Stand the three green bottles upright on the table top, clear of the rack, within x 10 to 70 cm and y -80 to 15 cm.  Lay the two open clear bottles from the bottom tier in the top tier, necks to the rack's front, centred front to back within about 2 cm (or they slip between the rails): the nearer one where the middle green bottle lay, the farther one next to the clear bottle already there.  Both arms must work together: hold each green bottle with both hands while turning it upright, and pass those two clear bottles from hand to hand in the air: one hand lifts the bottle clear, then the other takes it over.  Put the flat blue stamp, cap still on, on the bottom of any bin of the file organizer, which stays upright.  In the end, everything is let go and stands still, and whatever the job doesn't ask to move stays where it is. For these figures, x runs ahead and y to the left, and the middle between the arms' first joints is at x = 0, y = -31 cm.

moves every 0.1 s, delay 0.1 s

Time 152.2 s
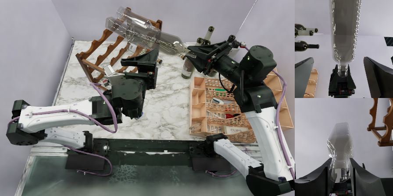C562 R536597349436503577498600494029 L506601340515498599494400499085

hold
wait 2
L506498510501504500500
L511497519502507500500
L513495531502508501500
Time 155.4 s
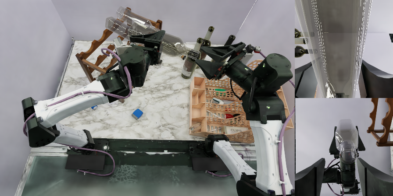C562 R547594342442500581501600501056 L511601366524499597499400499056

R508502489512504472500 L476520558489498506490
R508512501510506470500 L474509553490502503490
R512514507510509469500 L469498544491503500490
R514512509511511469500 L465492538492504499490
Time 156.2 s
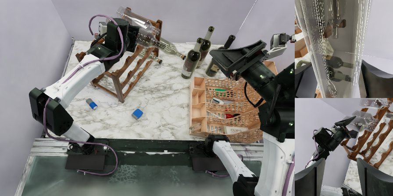C562 R551586335450496587551580533056 L486624399515535592524408531056

R520506510513516468500 L451493513490506503490
R521506511514516468500 L451494513490506504490
R522507511514517468500 L456496512491507504490
R523506511515518468500 L460500511492507504490
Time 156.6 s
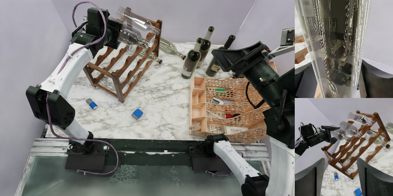C562 R554583335457492590573556539056 L467629405514551585531416545056

R523502508515517469500 L476505506496506502490
R523499508516517470500 L490507502499505500490
R522500509513516474500 L503498499503504498490
R519502509511514478500 L507491500505503497490
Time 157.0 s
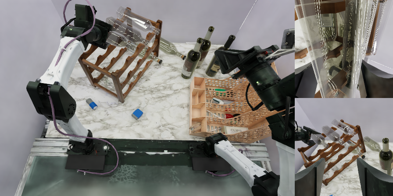C562 R557582335464487592588529539056 L456637408513561578537424553056

R515506509506511484500 L508482502507502496490
R512510509502509489500 L508476504509501496490
R507511508499506493500 L507475504509500496490
R504512507497505495500 L506476504509500496490
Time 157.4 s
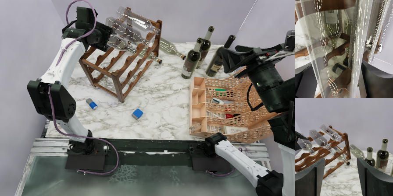C562 R561580336469483593593514534056 L457639407515563576538425554056

R503512507496504496500 L505477504508499496490
R502513506496503496500 L503479503507499497490
R502512506496503496500 L502483500505499497490
R501512505496502497500 L502486498504499498490
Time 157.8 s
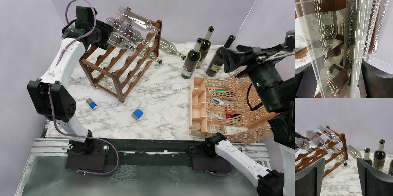C562 R561580336471483594594513532056 L457637408516559579537422551056

R500510504496501498500 L502488497503499498490
R499508503497500498500 L501493498
R498507502497500499500
R498504501 L500505501
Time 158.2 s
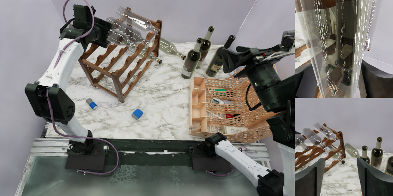C562 R562582337472485595595512530056 L458632408517555582535419548056

R499502501 L500507501
L500507501
L500507501
R499498499 L500507501
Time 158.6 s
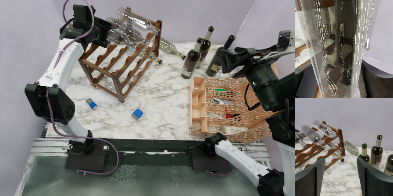C562 R562583338472487595595511529056 L458632408517555582535419547056

R500498499 L500506501
R500498499 L500506501
R500498499 L500506501
R500498499 L499506501
R500498499 L499506501
R500498499 L499506501
R500498499 L499506501
R500498499 L499505501
R500498499 L499504501
R500498499 L499503500
R500498499
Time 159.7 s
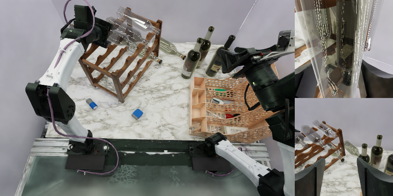C562 R562583338472487595595511529056 L458633408517556581535420548056

R500498499
R501498499
R501498499
R501498500
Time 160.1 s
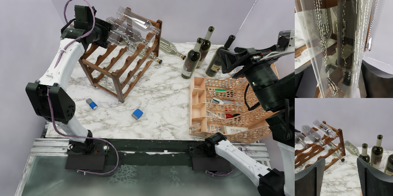C562 R561583338472488595595511529056 L458634408517556581535420549056

R501498499
R501498500
R500498499
R500498499
L501501501501500500490
L502503503503499500490
R501498499 L503508502503499500490
L505509502504500500490
L507504502506500499490
L508499503507500499490
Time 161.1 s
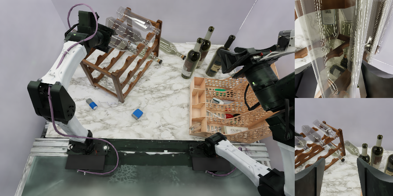C562 R561583338472487595595511529056 L458642407516560578536423552056

L507498500506500499490
L506504495503501499490
L505504494
L505503494
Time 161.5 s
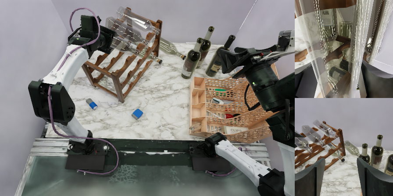C562 R561583337472487595595512529056 L459643408516556581535420548056

L504504495
L504504495
L504504495498501500529
L504504495498501500529
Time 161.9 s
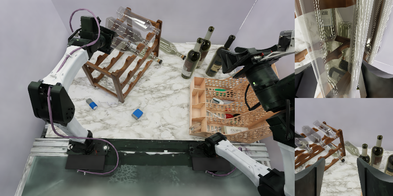C562 R562583337472487595595512529056 L459643408516555582535419548056

L504504495498501500528
L501507494497500501500
L498509495496500501500
L497509496496500501500
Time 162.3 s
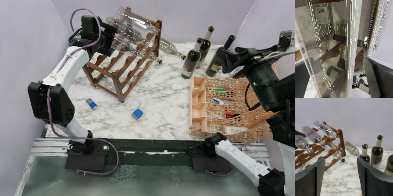C562 R561583337472487595595512529056 L461642408517554583535418546084

L498508497496500501500
L496501487497500501500
L494492477
L494480462498501502500
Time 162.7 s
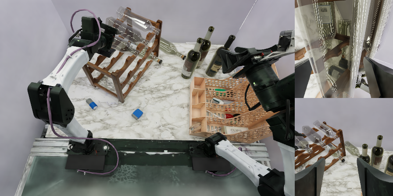C562 R561583337472487595595512530056 L461643407517555582535419547084

L495469452500502502500
L506466443500508507500
L517471437498514512500
L531479434496521518500
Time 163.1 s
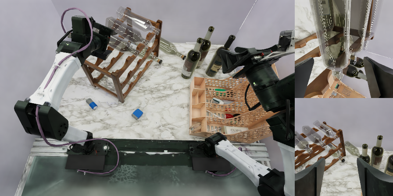C562 R561583337472487595595512530056 L460631392519553582537418544084

L537480433495525522500
L537475433497526524500
L534474432498526526500
L530477433499526527500
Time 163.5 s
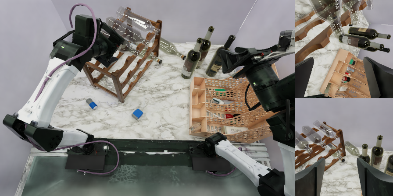C562 R561583337472487595595512530056 L474622371532558575559426532084

L527481434499525527500
L522492443499525528500
L519503451499524528500
L515514461499525528500
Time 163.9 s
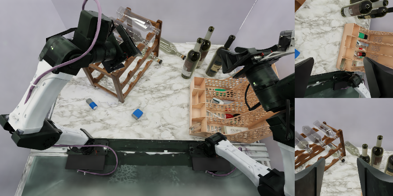C562 R561583337472487595595512530056 L486611349542561567578438508084

L512517466501526527500
L509518472503528525500
L509519476504529522500
L508522481505531520500
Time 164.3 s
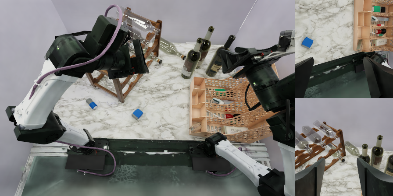C562 R561583337472487595595512530056 L491613337545569557588454487084

L509525484505533518500
L509533487505535517500
L508535488505536516500
L507533491506538512500
